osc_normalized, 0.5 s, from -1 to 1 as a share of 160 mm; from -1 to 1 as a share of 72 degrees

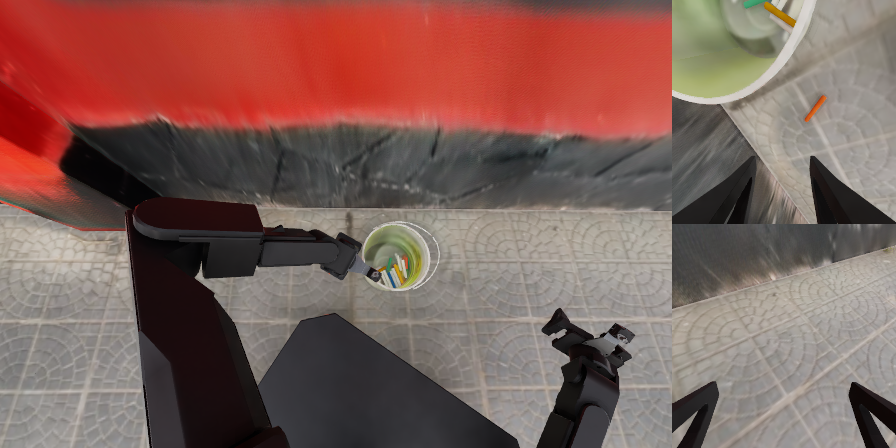R 614 -281 256, 84 -10 -53, -2 -99 15, 99. L 440 308 222, 22 5 -97, -97 -6 -23, 42. Base. Camera 300 255 950, 27 15 -95, 55 -83 2

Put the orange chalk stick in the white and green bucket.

[0.000, 0.000, 0.000, 0.000, 0.000, 0.000, -0.99, -0.050, 0.354, -0.696, 0.005, 0.163, -0.356, 0.15, 0.000, 0.000, 0.002]
